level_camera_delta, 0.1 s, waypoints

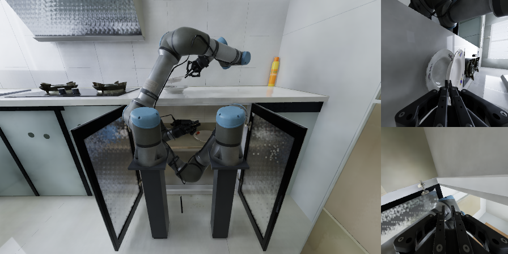R 44 311 821, 86 -47 -18, -50 -83 -24, 20. L -33 35 1009, -78 63 0, -63 -78 0, 4. Camera 146, 0 38 93, 100 1 0

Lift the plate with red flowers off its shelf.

R517552587495474528501 L500499500500500500496
